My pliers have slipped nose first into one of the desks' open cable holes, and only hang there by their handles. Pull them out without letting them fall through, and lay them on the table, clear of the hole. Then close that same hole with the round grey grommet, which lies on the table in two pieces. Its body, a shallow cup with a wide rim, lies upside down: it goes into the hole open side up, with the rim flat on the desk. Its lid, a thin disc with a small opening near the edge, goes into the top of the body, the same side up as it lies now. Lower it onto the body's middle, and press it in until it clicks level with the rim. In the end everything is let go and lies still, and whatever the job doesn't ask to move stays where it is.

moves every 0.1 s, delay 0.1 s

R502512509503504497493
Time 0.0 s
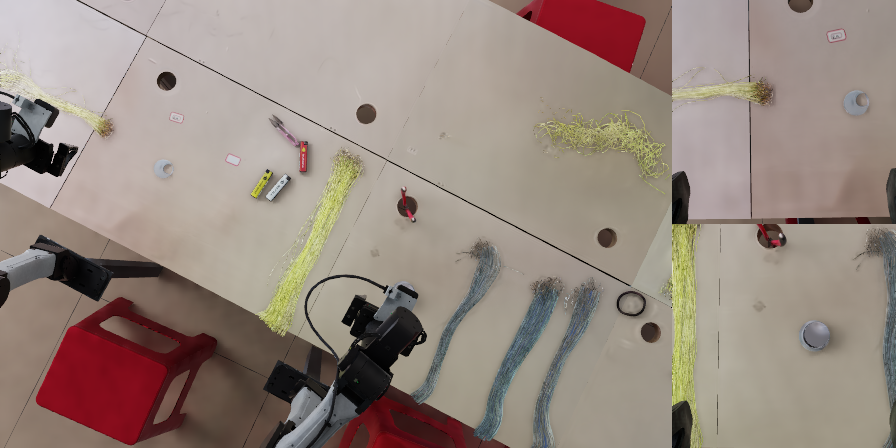C585 R529804232523589539589497454098 L356806320520589542589501455098

R504523518505509494493
R505526521506510493500
R510522527509513490493
R516520531512516488493
R515517528512516489500
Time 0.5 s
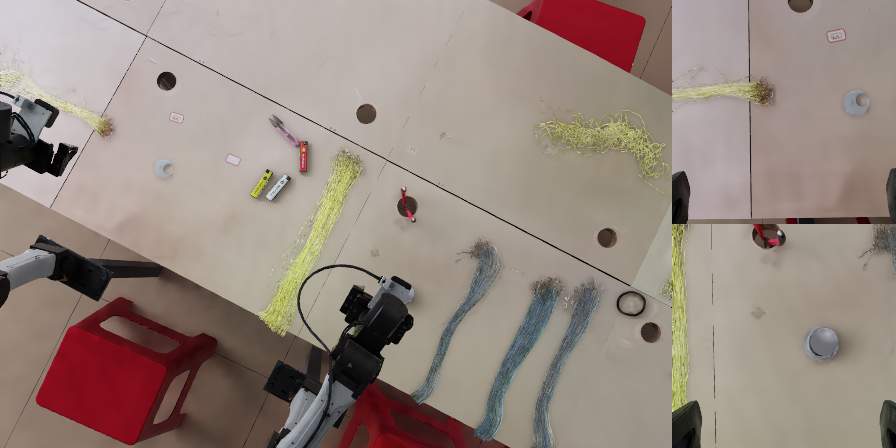C585 R528817238530587539585494448085 L356806320520589542589501455098

R516517529513517488493
R517516531514518487493
R515514528513517488500
R516515529514517488492
R518517531514518487493
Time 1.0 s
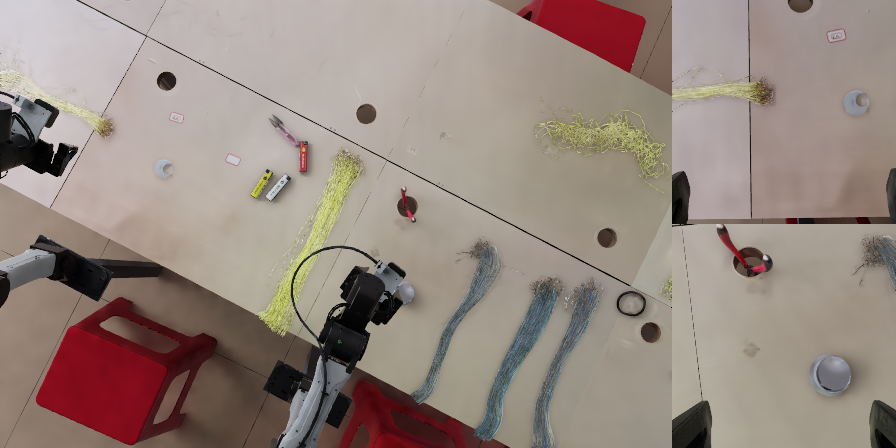C585 R529829247545579541575491435075 L356806320520589542589501455098

R516518529512517488500
R515521529512517488493
R516519530514518487493
R515516527513517488500
R515518528513517488492
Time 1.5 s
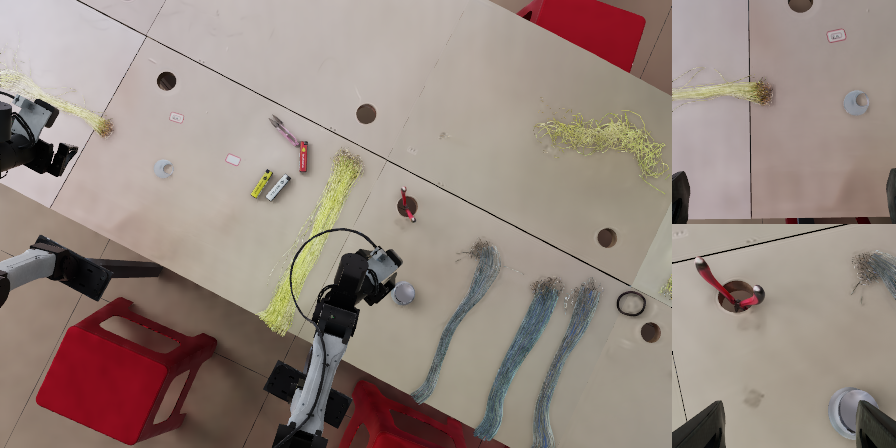C585 R531842257560570539563488423065 L356806320520589542589501455098

R515518529514518488493
R513517525513517488500
R513520525513517488493
R512518523514517488493
R512516522513516489500
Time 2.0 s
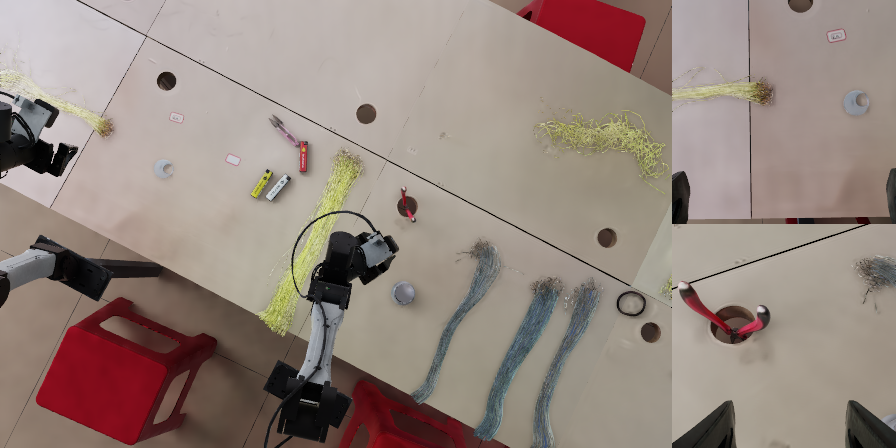C585 R534854267573559534549490413052 L356806320520589542589501455098

R509508515511512491500
R509502513510511492493
R508499513510510492493
R507502513509510492500
R505503513508509493500
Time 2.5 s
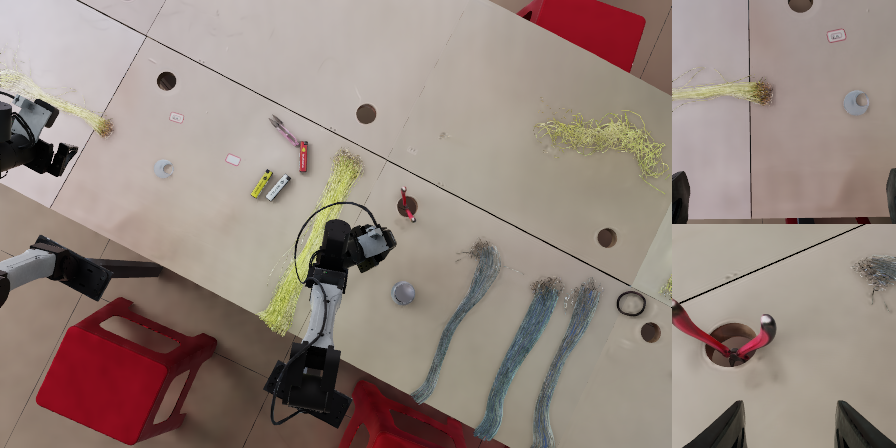C585 R535861271580552530539493408045 L356806320520589542589501455098

R505499512507508494500
R505497511507507494500
R505497510506506495500
R504499508505506495500
R503500508505506495500
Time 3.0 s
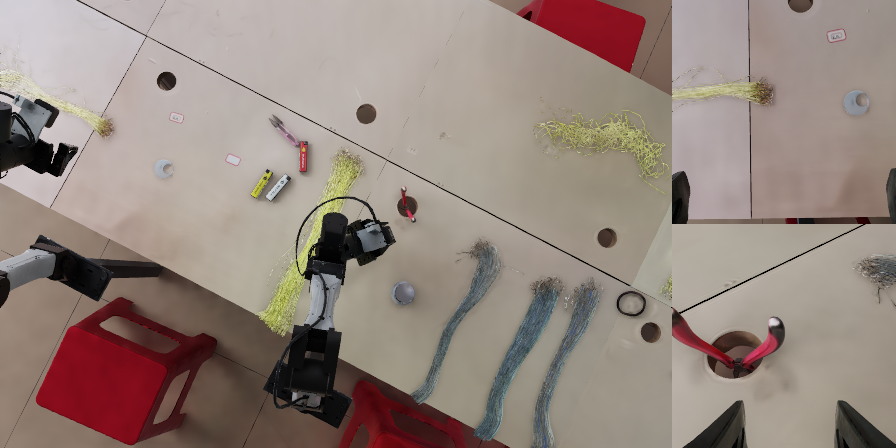C585 R536863274584548528534495406045 L356806320520589542589501455098

R502499507504505495500
R502497506504504496500
R502495504503504497500
R502494503503503497500
R502495503502503497500
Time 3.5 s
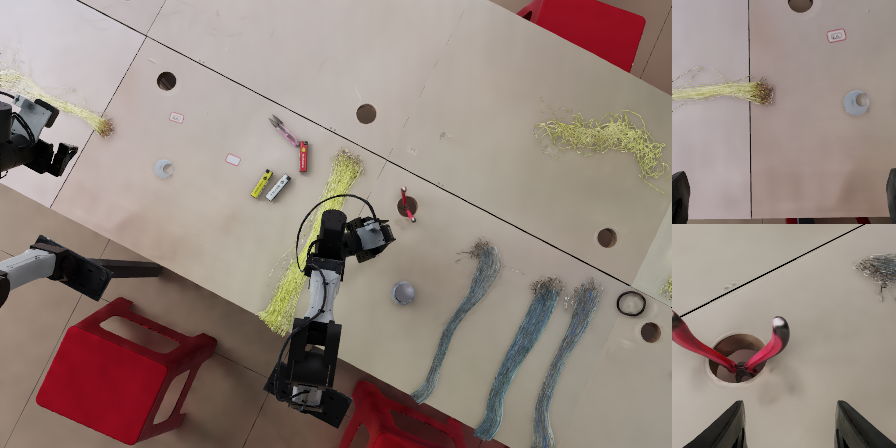C585 R536864275585545527532497405045 L356806320520589542589501455098

R502497502502503497500
R501497502501502498500
R501498501
hold
hold
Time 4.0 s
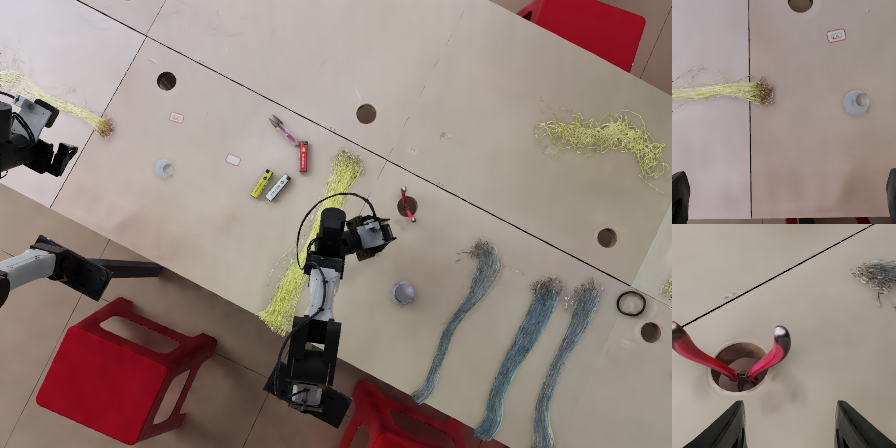C585 R537863276586543526530497405045 L356806320520589542589501455098

hold
hold
R510505505503501499500
R521509509505503498500
R520509508504502498500
R524508507504503498500
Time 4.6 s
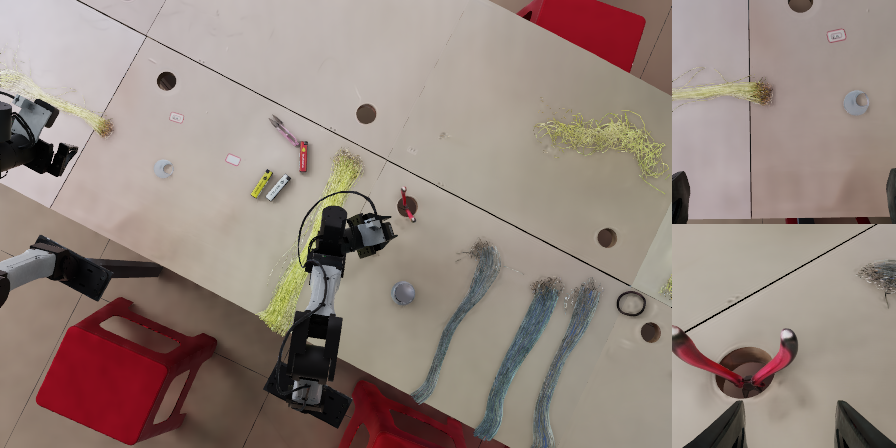C585 R539866278587542525528500404045 L356806320520589542589501455098

R523503507505502498500
R522503510505501497500
R516503507503500498500
R514504506503500499500
R512502506
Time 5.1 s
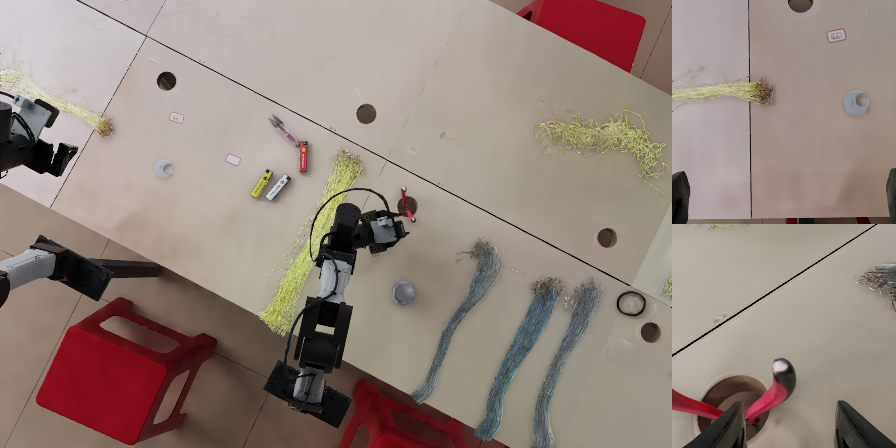C585 R546868280589538524524505403045 L356806320520589542589501455098

R513503506503500499500
R512504505
R511505505
R511505505501499499500
R511504505
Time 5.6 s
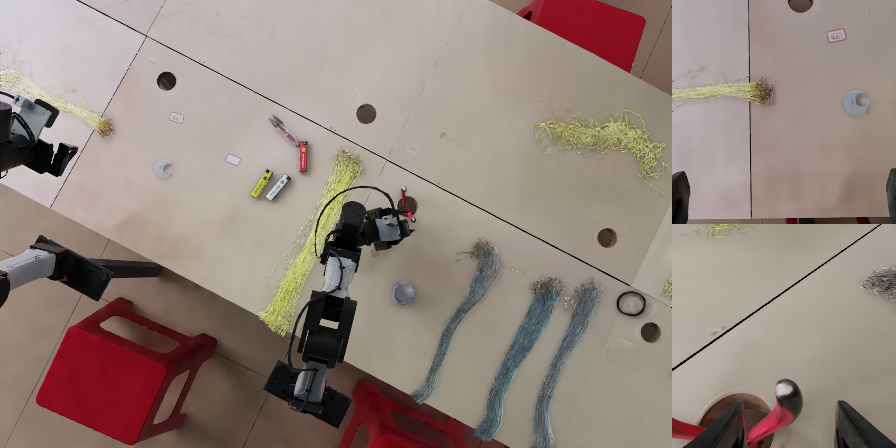C585 R549869282591535523522508403045 L356806320520589542589501455098

R509504504
R506503502
R504501502
R503501502
R503502502
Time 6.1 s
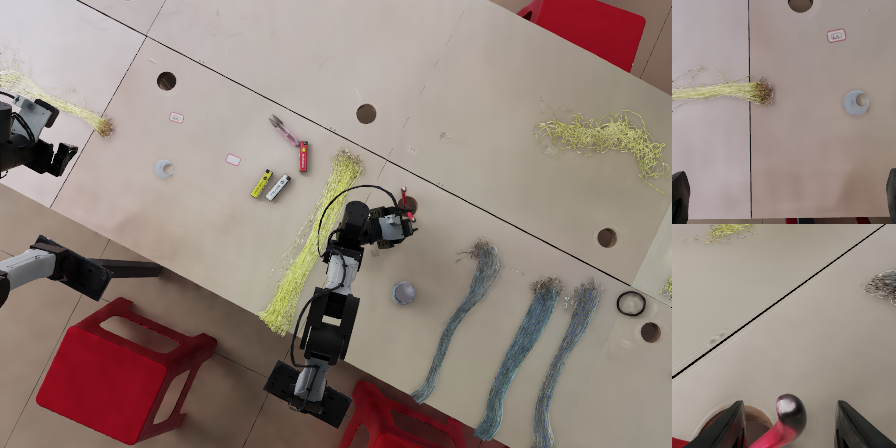C585 R551870282591534523522509403045 L356806320520589542589501455098

R503502502
R503502501
R502502501
R500502501
hold
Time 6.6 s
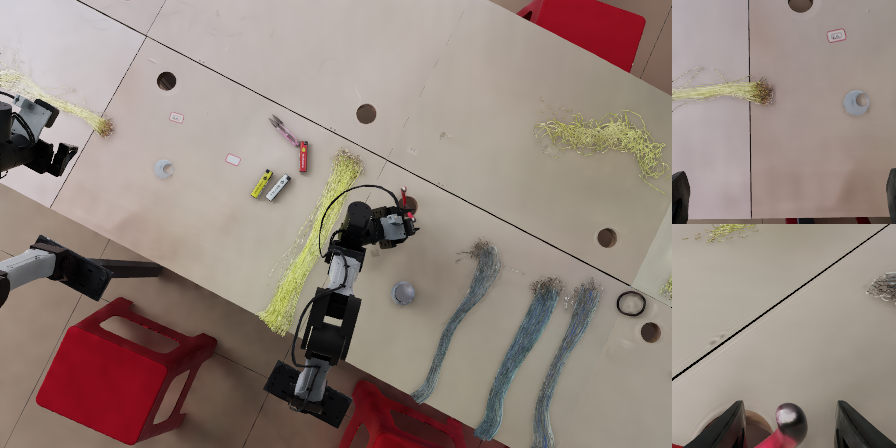C585 R552870282590535525523508403045 L356806320520589542589501455098

hold
hold
hold
hold
R500500500501500500460
R500500500501500500460
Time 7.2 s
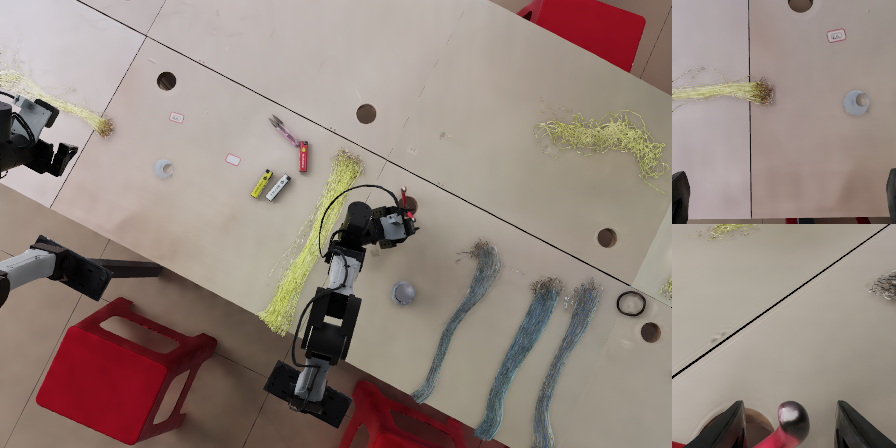C585 R552870283590535525524508403024 L356806320520589542589501455098

R500500500501500500477
R499499500500500500488
R499499500500500500488
R499499500500500500488
R500491499
R500483499
R500463499
R500443500
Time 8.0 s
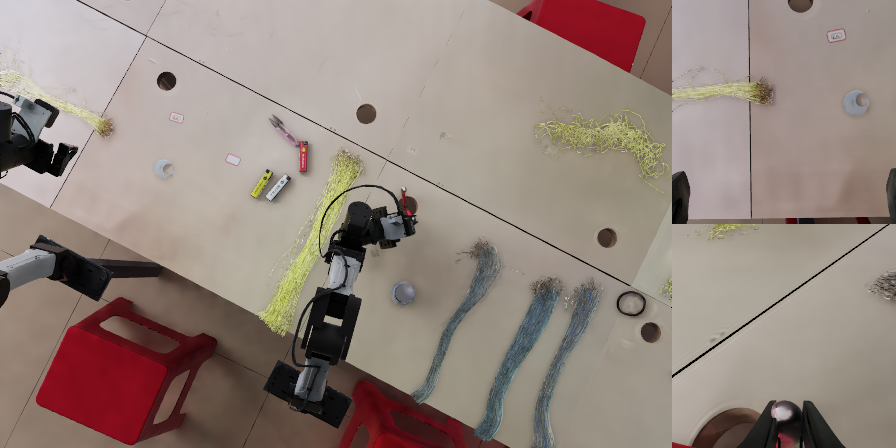C585 R552870282590536524524507403013 L356806320520589542589501455098

R499431500501500501490
R499426501502499502490
R494445495498496506490
R490467488493494511490
R487486482488491516490
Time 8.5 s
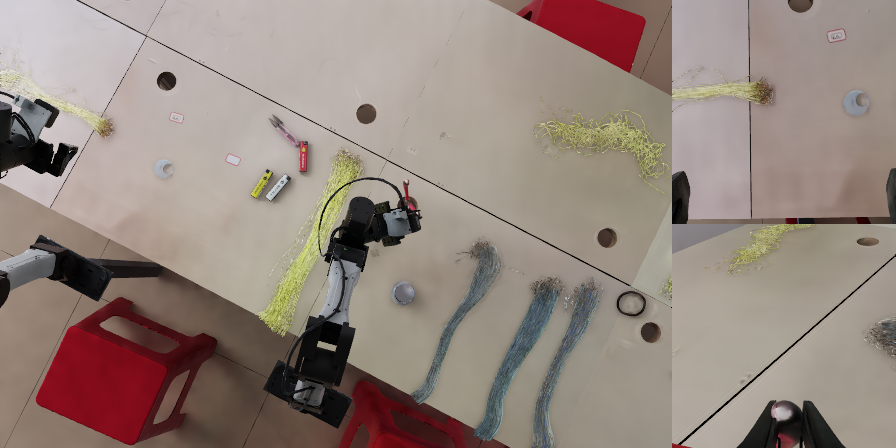C585 R551849283588539528527507404013 L356806320520589542589501455098

R486494480487490519490
R484496480487489520490
R482495480488489521490
R480495481489488522490
R479495480488487522490
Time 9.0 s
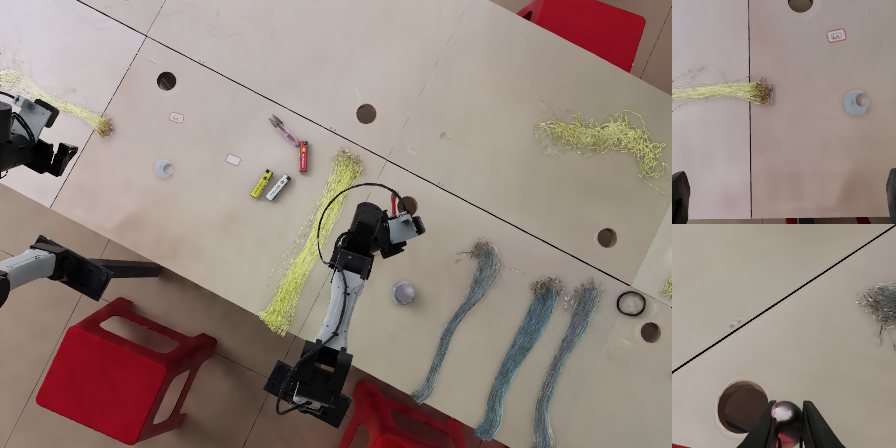C585 R547850277572563529539498408013 L356806320520589542589501455098

R478496479488487521490
R477497479487486521490
R476498478486486521490
R477498478486486521490
R476500477485486520490
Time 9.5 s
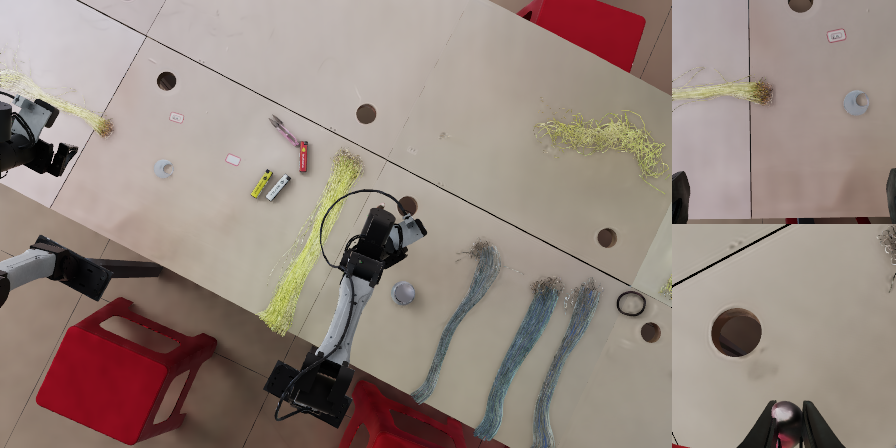C585 R541853271548584526553496415013 L356806320520589542589501455098

R475503476484485520490
R474509475482485520490
R474514474481485521490
R474519472480485521490
R474519470479486521490
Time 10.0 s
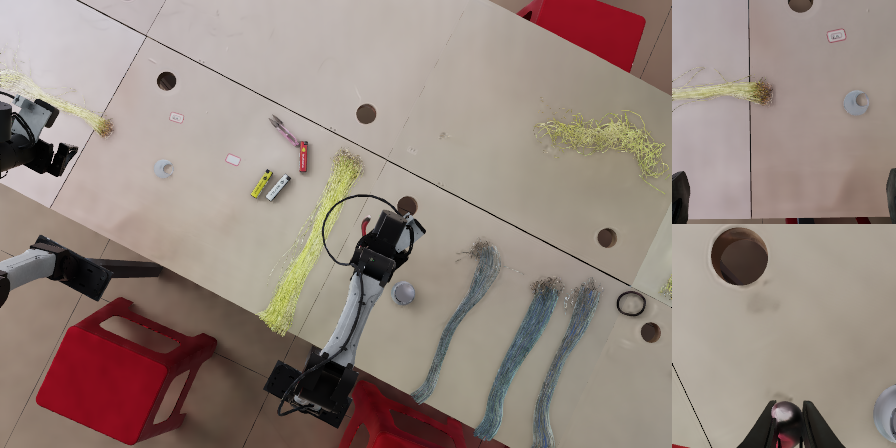C585 R536856266525596515567494426013 L356806320520589542589501455098

R474518470479485520490
R474517471479485520490
R473516470479485520490
R473516469479486520490
R474515469480487519490
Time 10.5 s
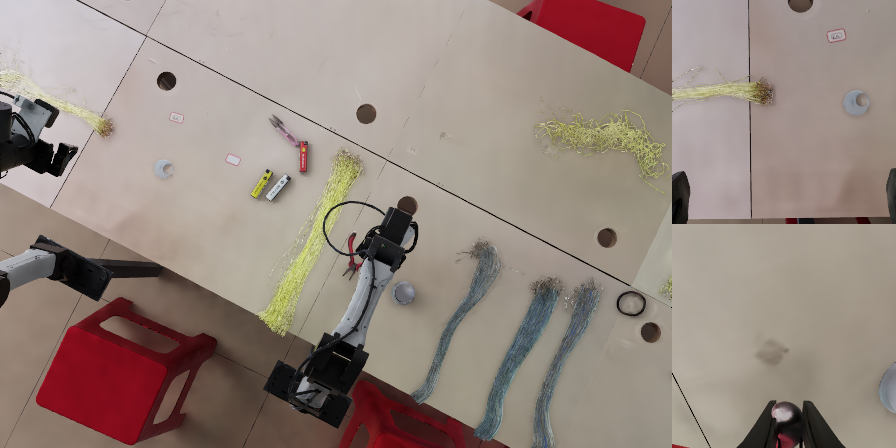C585 R530865260505600495579493439013 L356806320520589542589501455098

R475515469480487518490
R480517473484490515490
R483518478488493512490
R487515482492495509490
R489514484493497507490
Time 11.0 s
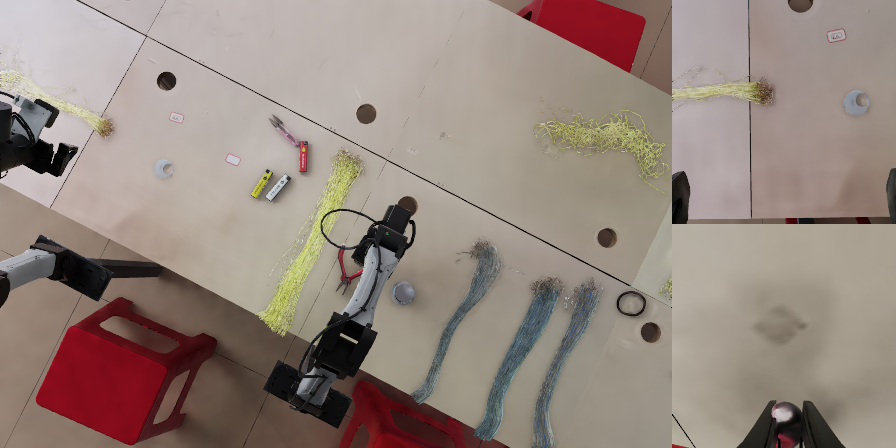C585 R526874256494598481586496449013 L356806320520589542589501455098

R490509485494498506490
R491505486494499505490
R491503486495500505528
R492503486495500505528
R491502486495500505522
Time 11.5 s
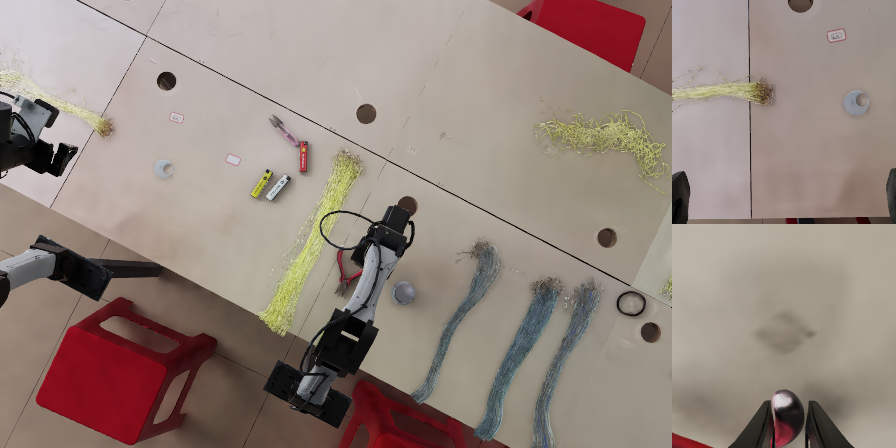C585 R525876255493598481587496450039 L356806320520589542589501455098

R492501486494500504500
R492500487494500504500
R494499489495500503500
R496485492497500502500
R498472494
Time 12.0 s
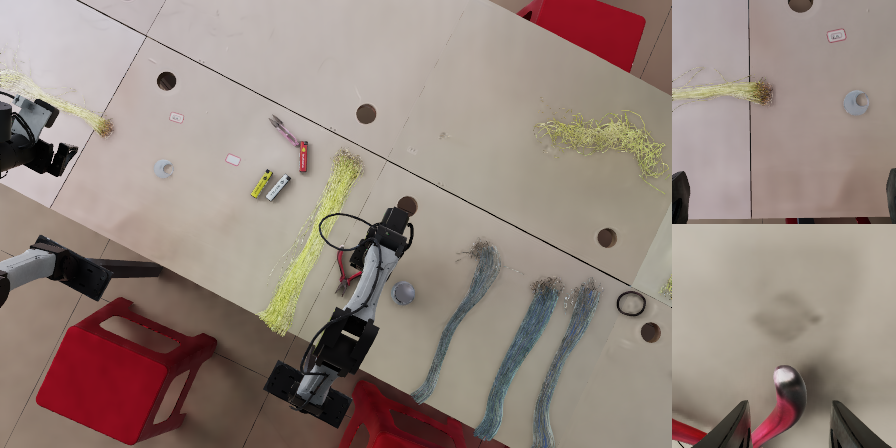C585 R524877252490597476587497450040 L356806320520589542589501455098

R507466493502496500506
R517462494507492497506
R529467489512487495514
R538472485514483494511
R530482488511485494506
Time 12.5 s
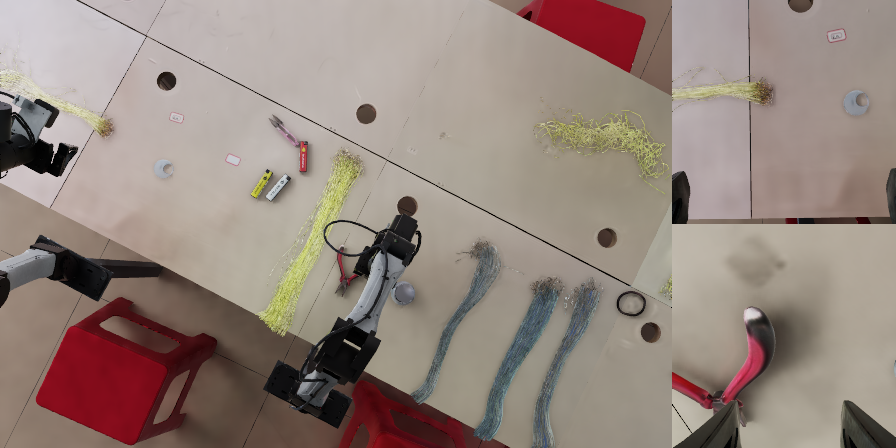C585 R529869247489597479590501457056 L356806320520589542589501455098

R532488491512483493511
R530491494512482492511
R530489494513483492506
R526487500512487492500
R524487502511489492511
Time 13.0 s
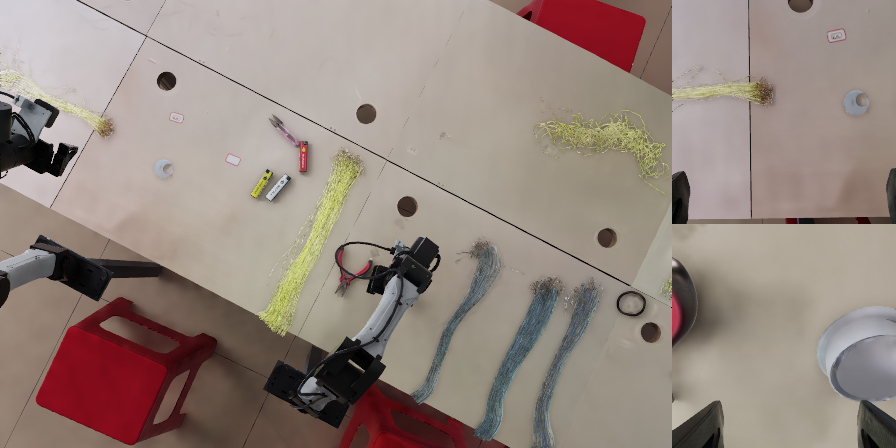C585 R538868240493599487596503471067 L356806320520589542589501455098

R521488503510489492511
R519489501509490493506
R518488502508492493500
R518487502508493493500
R516487503508494493500
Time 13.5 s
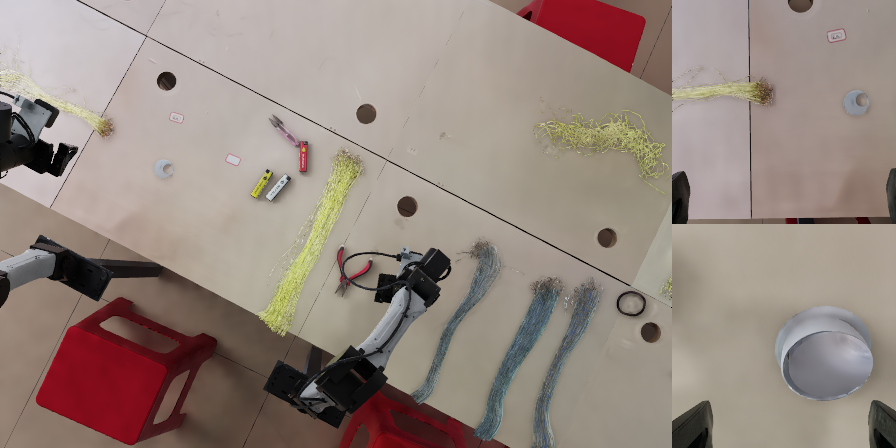C585 R543868238496600491598502481077 L356806320520589542589501455098

R515487503508494493500
R515487503508494494500
R513488505507495494500
R510488506507497494500
R507488508506498495500
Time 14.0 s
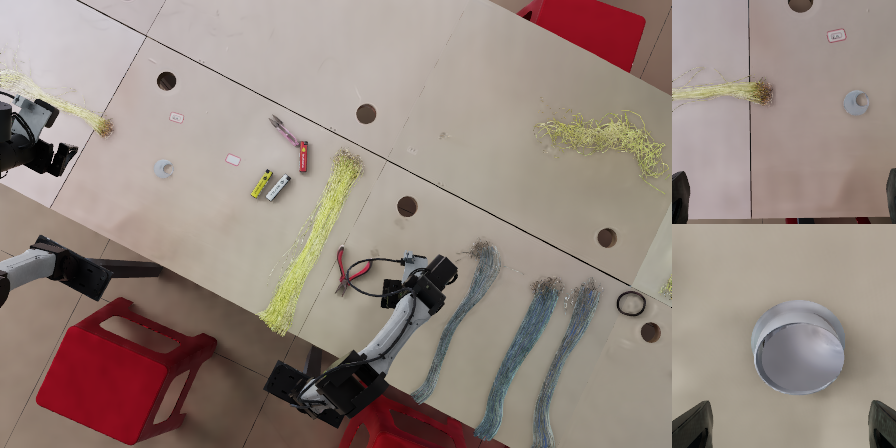C585 R546868236498600494599501487077 L356806320520589542589501455098

R506488508506499495500
R507488508506499495500
R507488508506500495500
R506489507505500496500
R504493505503500497500
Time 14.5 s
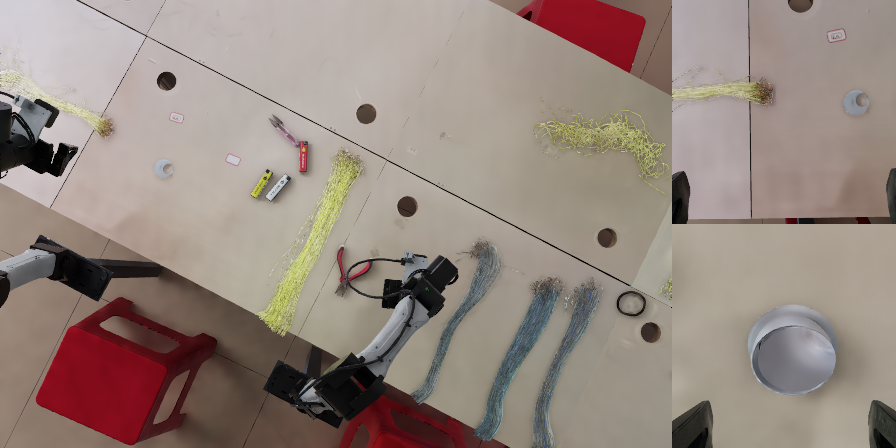C585 R547865237501600498599498488077 L356806320520589542589501455098

R502497503
R502499502
hold
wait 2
R500510501
R500518501
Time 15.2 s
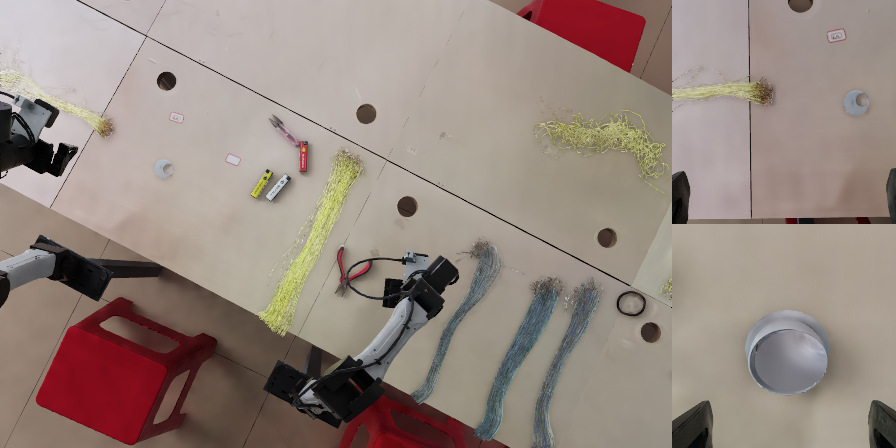C585 R547865238503600500599497488077 L356806320520589542589501455098

R499522501
R497525499
R498524499
R497525498
R497525498498501502500
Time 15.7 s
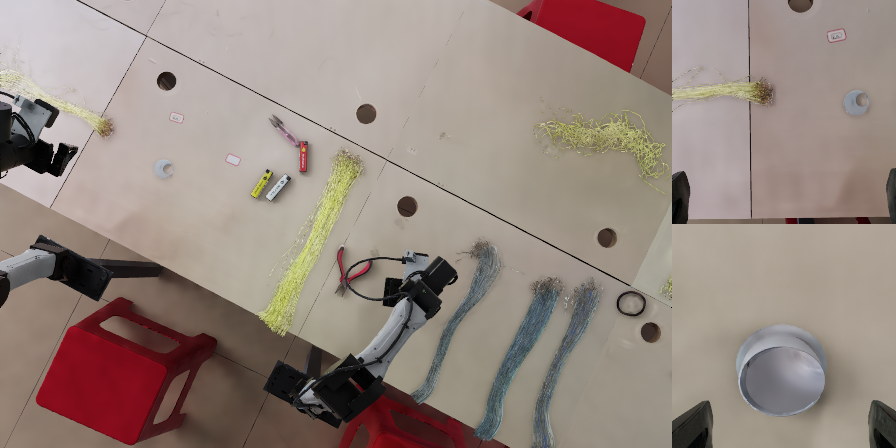C585 R548869239505600502599495488077 L356806320520589542589501455098

R496523497497501503500
R496522497497501503500
R496521497497500503500
R495520496497500503500
R494519496497500503500
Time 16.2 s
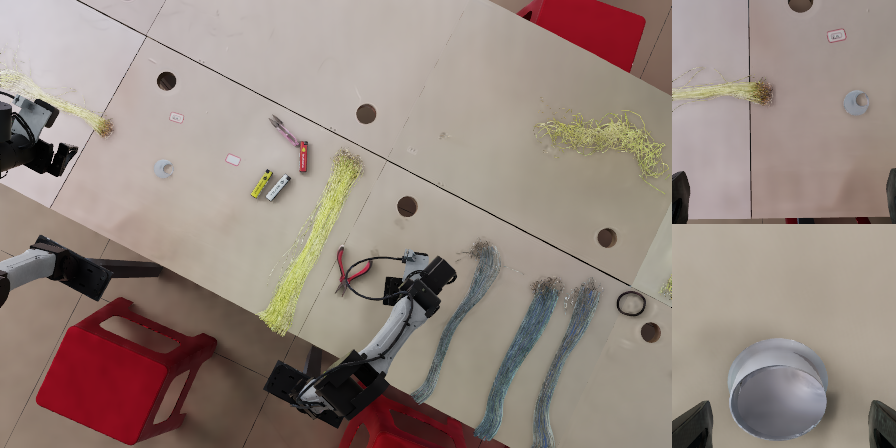C585 R549873239505600502599495488077 L356806320520589542589501455098

R494518495497501503500
R494516495497501503500
R494515495497501503500
R494514495496500503500
R494514495496500504500
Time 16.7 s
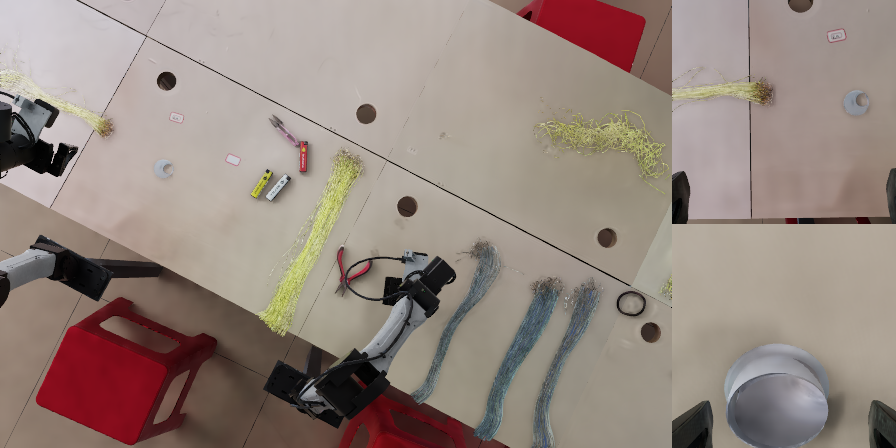C585 R549873239506600503599495488077 L356806320520589542589501455098

R494514495496500504460
R495512495497501503460
R496506496498500502460
R497504497499500501460
R496504497499500501460
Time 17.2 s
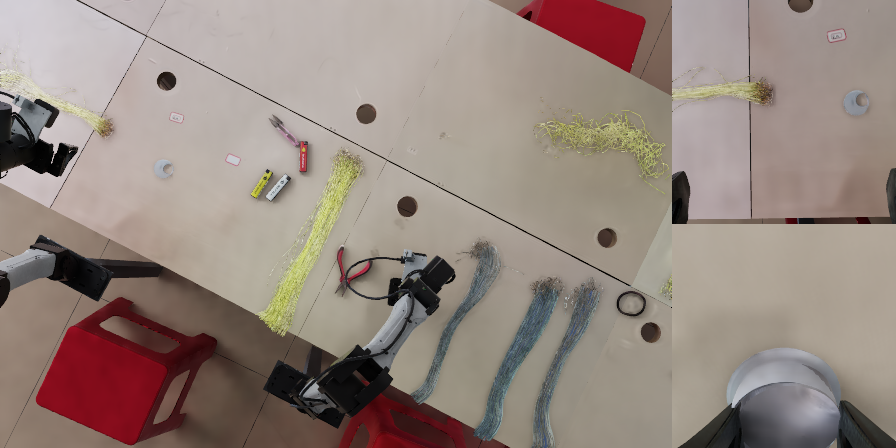C585 R548876239504600501599496488047 L356806320520589542589501455098

R496503497499500501460
R497504497
R497503497
R497503497
R497503497
R497503497
R497503497
R495489498 L509504499497501496500
R494474499500500502490 L518508498495501492500
R493463500 L523511498493501490500
R484458511506497503490 L531516497490502486500
R477455523513494503490 L537517498489502483500
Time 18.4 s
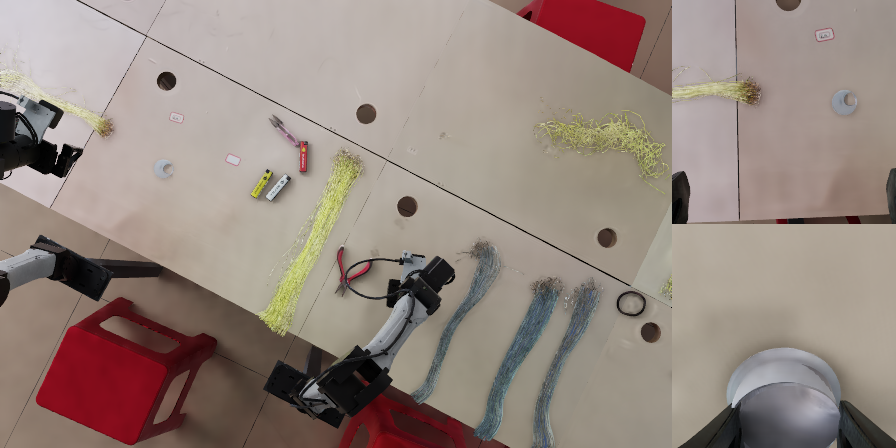C585 R546872238500600499599500488047 L360808319526589537589493454098

R478463522513494503490 L531513499491501486500
R474471526516493504490 L532511499491501485500
R471477528517492505490 L533510500491501484500
R473480527517492505490 L530511499492501486500
R470480531519491505490 L532512499491501485495
